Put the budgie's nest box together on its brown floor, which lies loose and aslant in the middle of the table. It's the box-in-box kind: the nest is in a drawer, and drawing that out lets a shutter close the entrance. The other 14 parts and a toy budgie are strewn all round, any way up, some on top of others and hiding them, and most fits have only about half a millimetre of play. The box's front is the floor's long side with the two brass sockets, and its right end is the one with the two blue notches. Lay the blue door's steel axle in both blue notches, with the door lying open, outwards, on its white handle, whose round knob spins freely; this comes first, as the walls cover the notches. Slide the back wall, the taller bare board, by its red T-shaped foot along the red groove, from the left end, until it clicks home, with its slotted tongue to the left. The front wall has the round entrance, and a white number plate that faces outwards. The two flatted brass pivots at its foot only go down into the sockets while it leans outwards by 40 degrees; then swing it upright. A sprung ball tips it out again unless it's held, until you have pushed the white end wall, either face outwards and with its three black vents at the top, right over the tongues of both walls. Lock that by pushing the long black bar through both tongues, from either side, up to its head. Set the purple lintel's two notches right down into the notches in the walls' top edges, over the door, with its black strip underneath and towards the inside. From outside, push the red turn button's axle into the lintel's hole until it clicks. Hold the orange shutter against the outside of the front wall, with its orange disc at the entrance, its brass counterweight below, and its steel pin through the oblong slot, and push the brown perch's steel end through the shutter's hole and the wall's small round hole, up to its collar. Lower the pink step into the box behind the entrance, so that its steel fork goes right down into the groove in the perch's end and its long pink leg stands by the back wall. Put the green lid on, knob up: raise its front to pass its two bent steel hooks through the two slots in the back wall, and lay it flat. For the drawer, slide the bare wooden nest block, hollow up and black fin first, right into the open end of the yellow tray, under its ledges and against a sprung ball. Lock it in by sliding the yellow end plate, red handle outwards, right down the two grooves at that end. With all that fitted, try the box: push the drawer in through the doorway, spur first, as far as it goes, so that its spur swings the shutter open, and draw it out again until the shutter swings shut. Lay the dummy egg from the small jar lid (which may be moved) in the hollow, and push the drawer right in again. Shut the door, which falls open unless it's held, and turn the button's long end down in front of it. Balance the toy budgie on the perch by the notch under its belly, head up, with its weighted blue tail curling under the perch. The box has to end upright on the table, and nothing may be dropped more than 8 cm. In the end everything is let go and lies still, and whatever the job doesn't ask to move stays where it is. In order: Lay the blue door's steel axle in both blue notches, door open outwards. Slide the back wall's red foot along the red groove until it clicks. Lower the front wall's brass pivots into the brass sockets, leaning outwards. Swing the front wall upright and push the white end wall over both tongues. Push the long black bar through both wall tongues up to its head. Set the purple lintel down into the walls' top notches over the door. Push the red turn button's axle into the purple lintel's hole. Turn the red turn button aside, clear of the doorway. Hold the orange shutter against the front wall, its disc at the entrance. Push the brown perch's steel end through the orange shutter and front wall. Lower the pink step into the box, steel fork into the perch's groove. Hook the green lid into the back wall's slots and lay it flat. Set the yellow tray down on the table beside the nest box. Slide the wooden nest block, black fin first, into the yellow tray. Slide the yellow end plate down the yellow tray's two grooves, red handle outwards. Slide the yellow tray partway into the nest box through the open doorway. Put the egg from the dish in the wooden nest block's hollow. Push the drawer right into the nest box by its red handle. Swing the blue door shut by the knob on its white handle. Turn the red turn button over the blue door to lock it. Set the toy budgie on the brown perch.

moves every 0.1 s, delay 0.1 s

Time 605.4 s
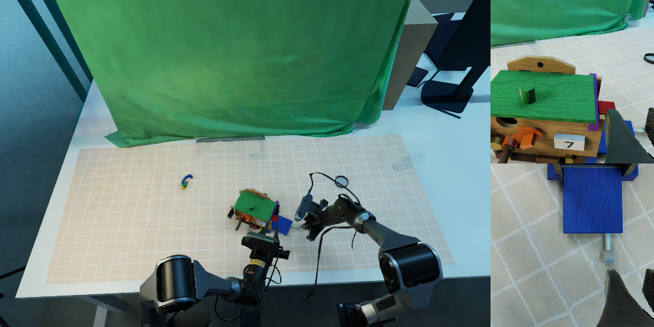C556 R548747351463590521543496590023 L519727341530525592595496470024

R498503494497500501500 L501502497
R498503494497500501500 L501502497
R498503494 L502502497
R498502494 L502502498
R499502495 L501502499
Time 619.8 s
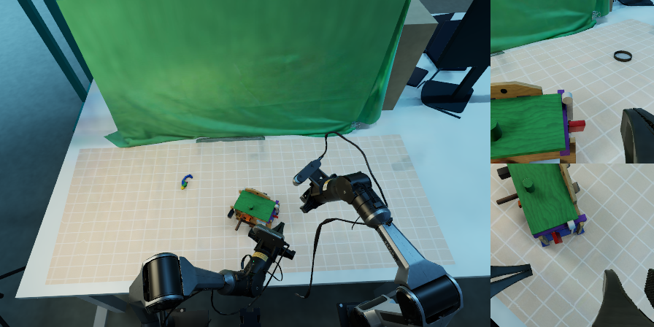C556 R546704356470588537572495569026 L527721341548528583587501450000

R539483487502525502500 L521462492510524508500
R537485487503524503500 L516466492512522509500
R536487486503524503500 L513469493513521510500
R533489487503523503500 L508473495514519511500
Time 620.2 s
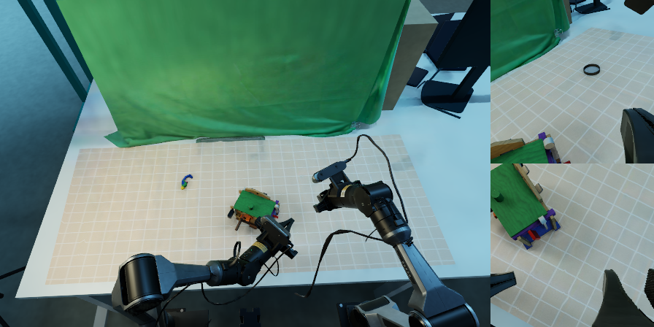C556 R557697352478585548587496548026 L533710339565526571571514431000

R530491488502521503500 L505475496515518513500
R525494490502517503500 L501480498515517514500
R521496491501515502500 L498483499516516515500
R513499495500510501500 L495487501515514515500
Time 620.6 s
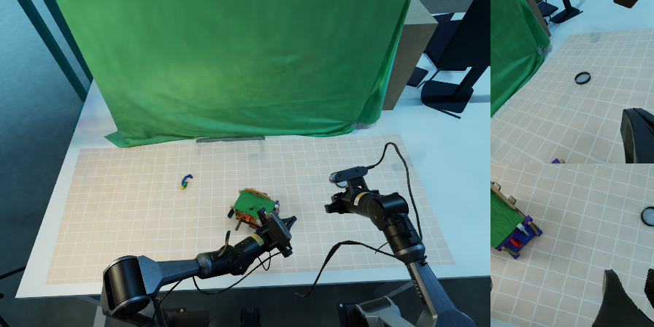C556 R565694349485582555596498530026 L533705338574528561552535422000

R509500498500506500500 L493490503516512516500
R506502499499503500500 L490493506516511517500
R504502500 L488495508516510518500
R504501500 L485497511516509518500
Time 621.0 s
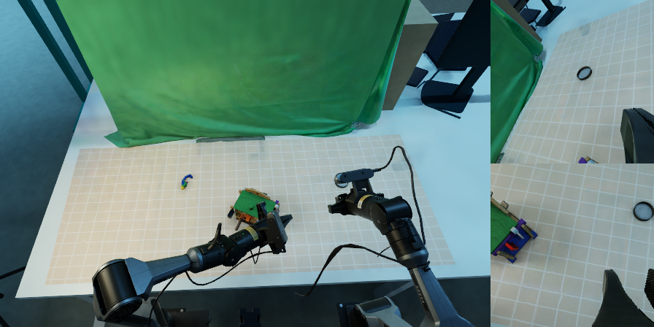C556 R567693348487581557597499524026 L530704340576534556532555423000

R503501500 L484499512516508518500
R502501500 L482501515515507519500
L480503517515506520500
L478504519514505520500
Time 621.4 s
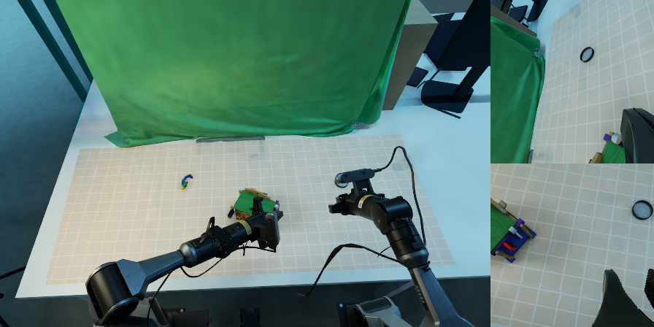C556 R568694348487582556597499523026 L523706343572543555511571430000

L476505520514505521500
L475506522514504521500
L473507524514504522500
L471508525513503522500
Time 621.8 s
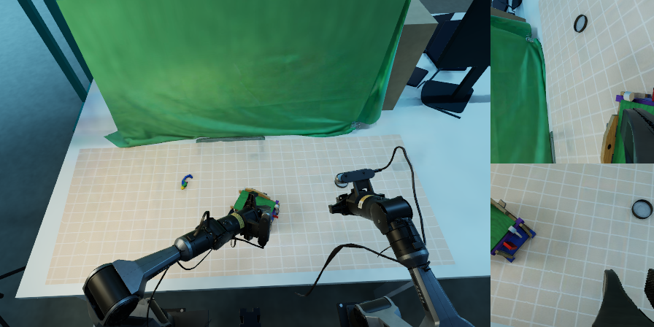C556 R568694347488582556597499523026 L516709349564552557491578439000

L470509526512502522500
L468510526511502522500
L468511527510502522500
L478508519507502516500
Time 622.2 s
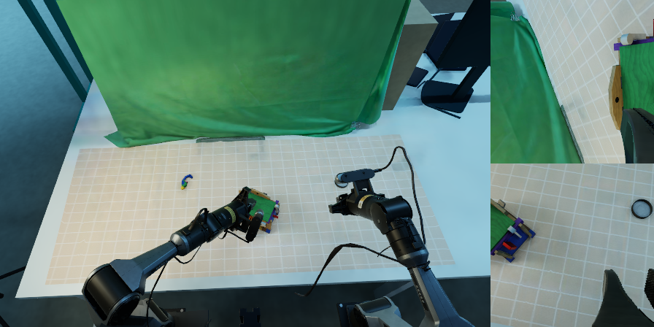C556 R568694348488582556597499523026 L503713357550560563466580451000

L478508519506502516500
L474509521507502518500
L479507519506501515500
L476508520505501516500
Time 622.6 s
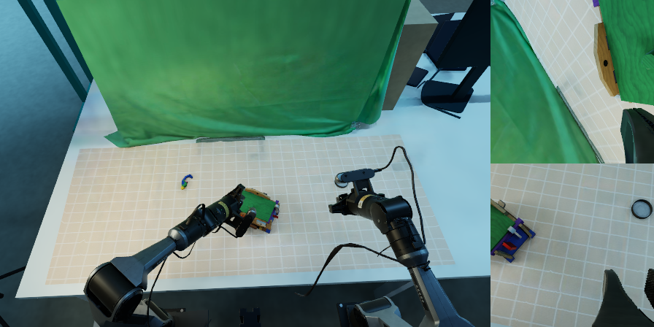C556 R568694348488582556597499523026 L494717362540564565450575456000

L472509522505501518500
L476507518504501515500
L473508519505502517500
L470509520505502518500
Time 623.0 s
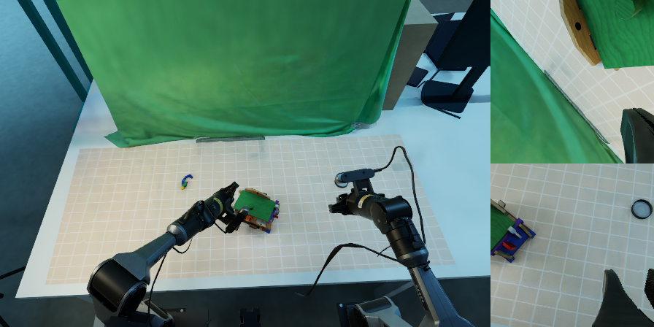C556 R568694348488582556597499523026 L486720367529568568437567460000

L474508518504501516500
L472509518503501517500
L468510520503501519500
L472507518503501517500
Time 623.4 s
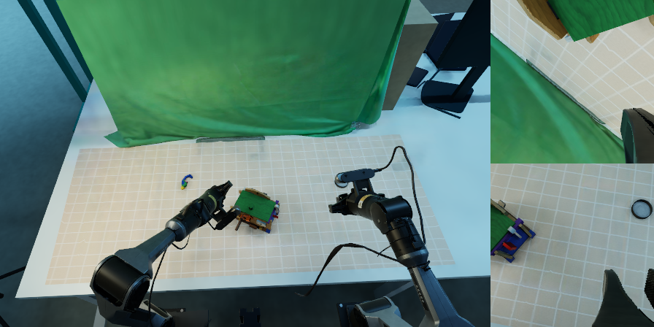C556 R568694348488582556597499523026 L476724372517570569425555463000

L470508518502502518500
L467509519502502519500
L470508517502502517500
L468510517501502518500
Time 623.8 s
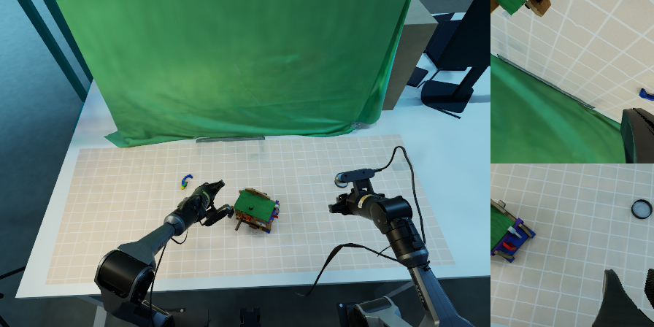C556 R568694348488582556597499523026 L466727377505571570415540465000

L466511518501502519500
L469511516500502517500
L468513516500502517500
L467515517499502518500
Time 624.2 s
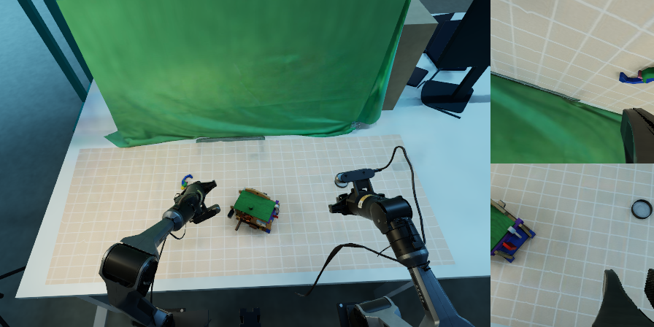C556 R568694348488582556597499523026 L456732381494572569409524467000

L468515516499502517500
L472517514499502514500
L478517513499501511500
L483516511499501509500
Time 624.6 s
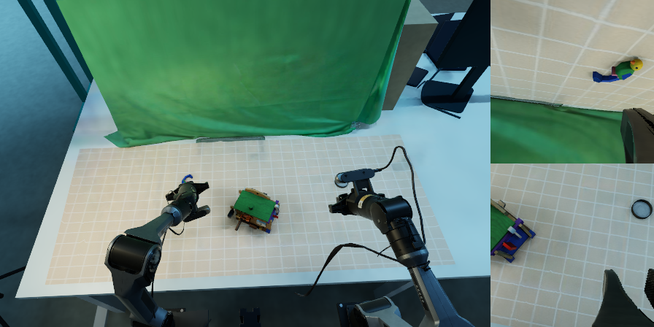C556 R568694348488582556597499523026 L446738384484572568405508470000

L487514509499501507500
L490509508500500505500
L493507508500500504500
L495506508
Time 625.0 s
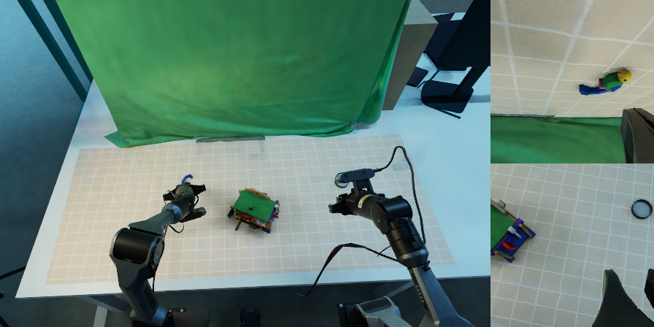C556 R568694348488582556597499523026 L442743385481572566404501471000

L495506508500499502500
L496506508500499502500
L496506508
L497506508500500502500
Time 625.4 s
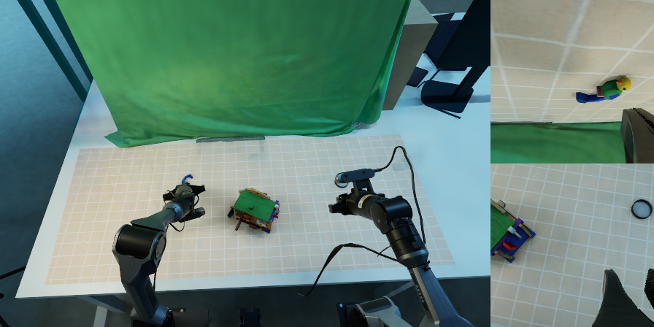C556 R568694348488582556597499523026 L441746387479573565404499471000

L497504507
L498501506
L499499505
L500498505
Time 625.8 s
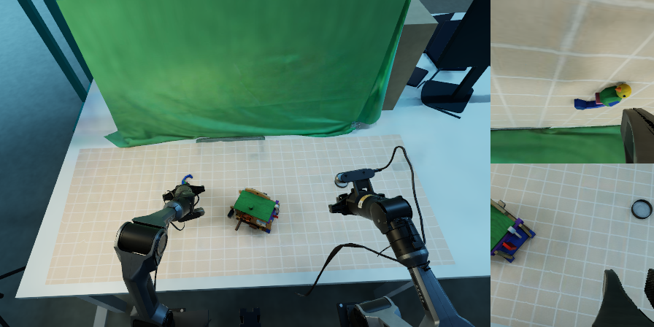C556 R568694348488582556597499523026 L440748387479573564404497471000

L500498504
L500499504
L500499503
L500499502
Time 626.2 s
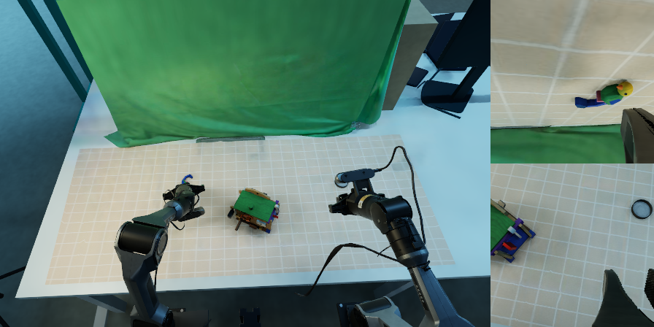C556 R568694348488582556597499523026 L440747388479573565404498471000

hold
hold
hold
hold
hold
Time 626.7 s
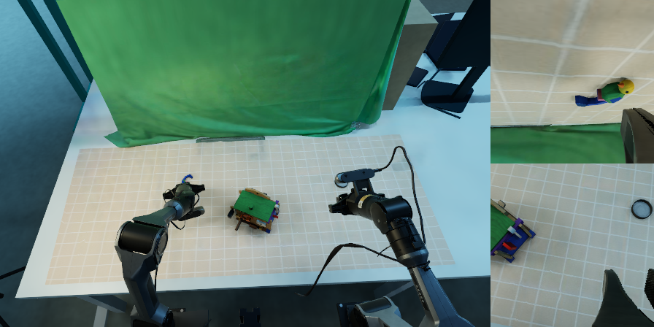C556 R568694348488582556597499523026 L440747388478573565404497471000

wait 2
L498505506499499501540
L496510512498499501540
L495513514498499501531
L495513512498499501511
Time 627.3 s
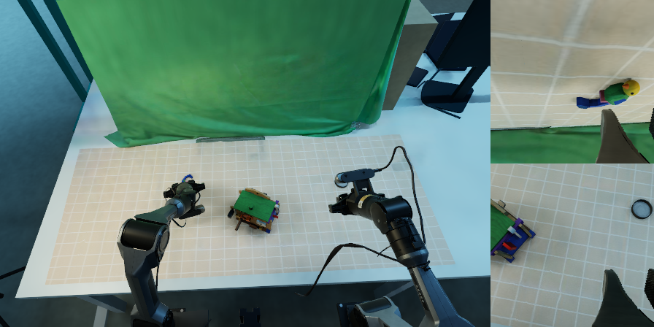C556 R568694348488582556597499523026 L439749391477573565404496471035

L496510509
L497508507
L498507506
L498507506
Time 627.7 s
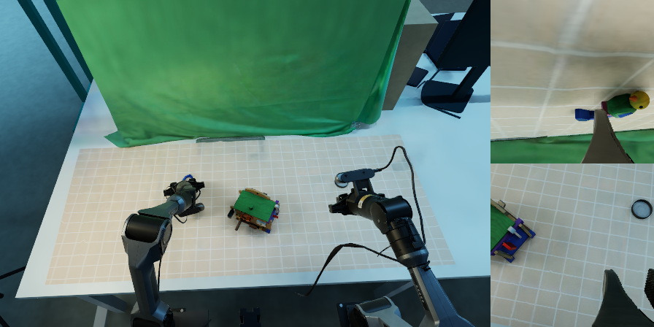C556 R568694348488582556597499523026 L438752394476574563405495470041

L499506506
L499505506
L500505506
L500504505
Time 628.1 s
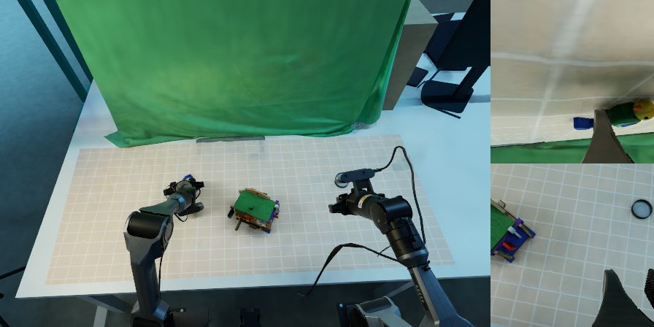C556 R568694348488582556597499523026 L437755396475574563405494469041

L501503504
L502502502
L502502500
L502502500
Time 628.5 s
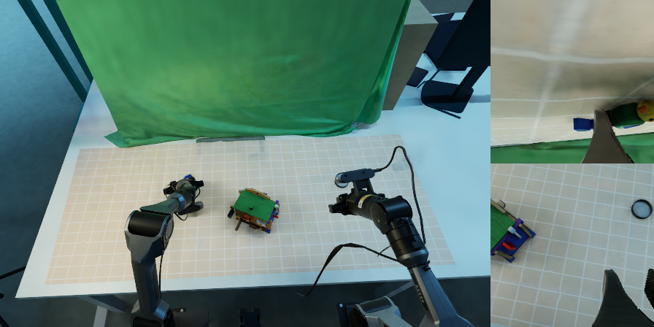C556 R568694348488582556597499523026 L436755397475573563405494469041

L502502500
L502502500
L502502499
L502502499
L502502499
L501502499
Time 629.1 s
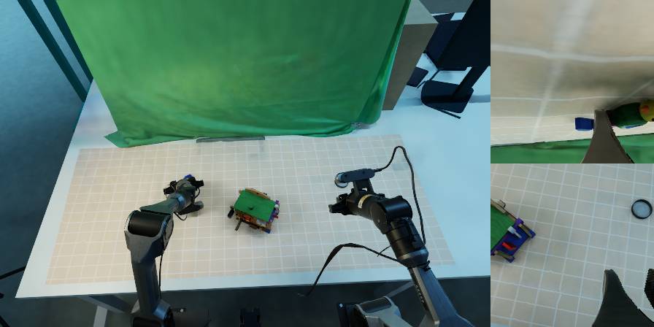C556 R568694348488582556597499523026 L437755397476573563405495470041

hold
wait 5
L500501499500500500460
L500501499500500500460
L499501499500500500473
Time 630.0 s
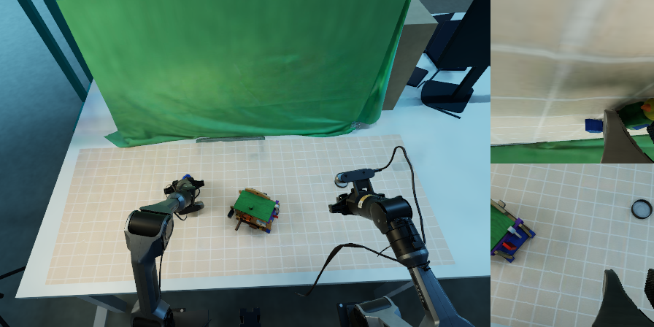C556 R568694348488582556597499523026 L437755397477574564405496470027

L498500499500499501481
L498500499500499501481
L498500499500499501482
L498500499
L498500499
L497500499
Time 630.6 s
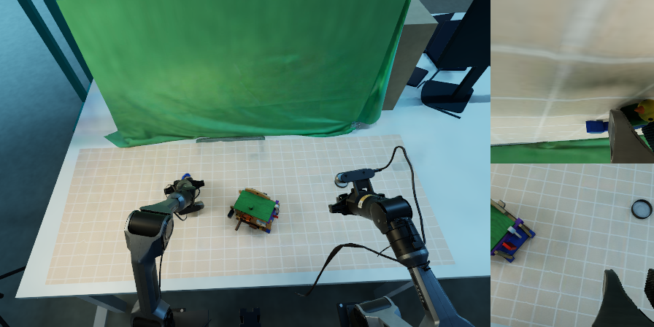C556 R568694348488582556597499523026 L437755397477573564405496470019

L498500499
hold
hold
hold
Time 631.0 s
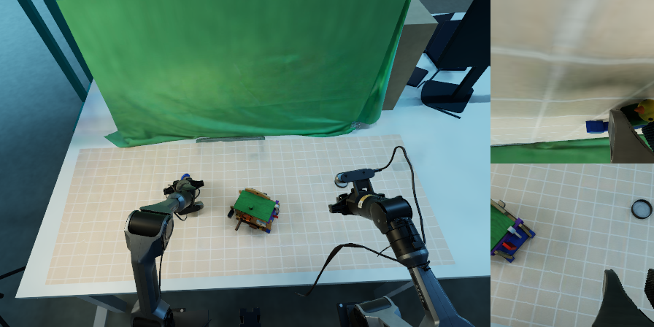C556 R568694348488582556597499523026 L437755397476573564405495469019

hold
L500493499501501499490
L500487499
L501481499502501499490
L502474501504501498490
L503476503504501498490
L503482505504501498490
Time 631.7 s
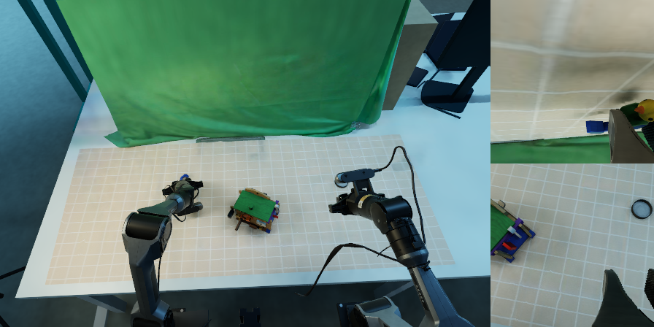C556 R568694348488582556597499523026 L436753395476573564405495470019

L503488505503501499490
L503489505503501499490
L503489505503501499490
L502489505503501499490
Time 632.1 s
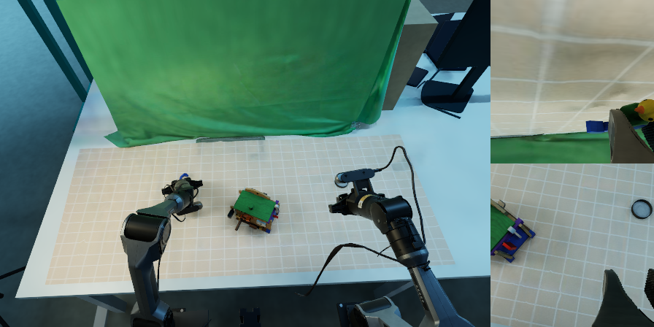C556 R568694348488582556597499523026 L436751395476573564405495470019

L502490505502501499490
L502493504
L502495503
L502497503
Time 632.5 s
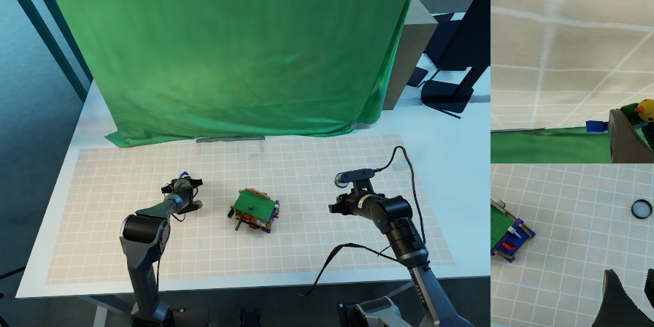C556 R568694348488582556597499523026 L437750395476572565405495470019

L501498502
hold
hold
hold
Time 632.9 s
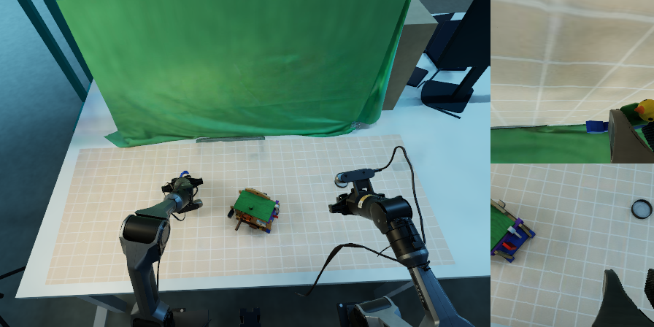C556 R568694348488582556597499523026 L437749396477572566405496470019

L501490498502500499490
L501479497503500498490
L509467489505498494490
L517463480505497490490
